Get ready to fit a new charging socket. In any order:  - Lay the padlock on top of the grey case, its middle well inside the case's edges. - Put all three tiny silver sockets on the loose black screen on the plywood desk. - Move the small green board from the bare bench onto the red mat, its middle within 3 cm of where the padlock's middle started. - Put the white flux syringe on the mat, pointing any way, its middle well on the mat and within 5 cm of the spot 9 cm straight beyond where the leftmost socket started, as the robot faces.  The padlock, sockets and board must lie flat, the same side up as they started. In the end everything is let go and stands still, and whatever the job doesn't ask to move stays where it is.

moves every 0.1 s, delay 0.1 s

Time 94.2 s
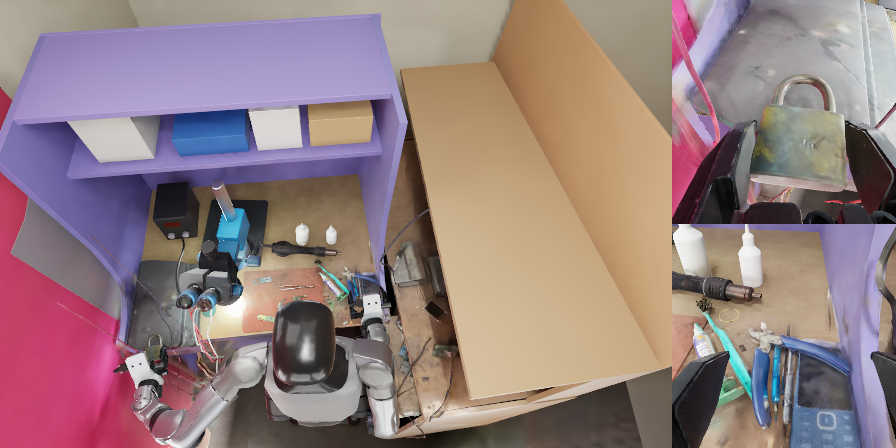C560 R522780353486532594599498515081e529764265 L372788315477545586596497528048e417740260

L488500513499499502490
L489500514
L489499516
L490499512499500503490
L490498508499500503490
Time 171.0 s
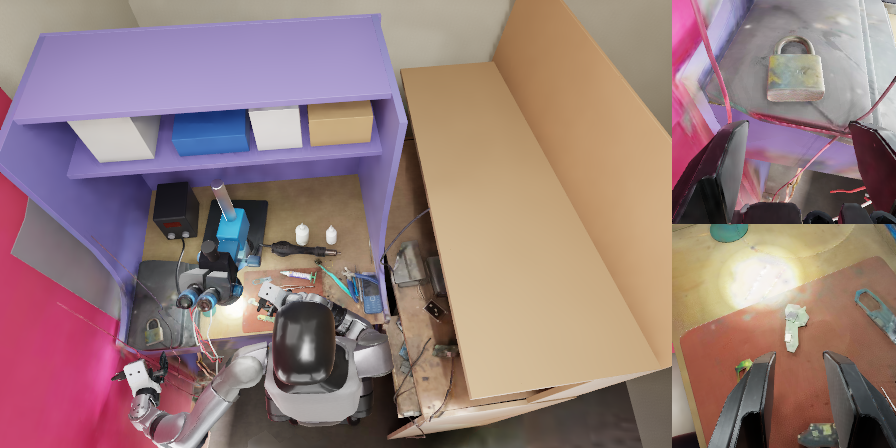C560 R445792348429565526536501593027e516765318 L373788309477544587597499526057e419740258

done
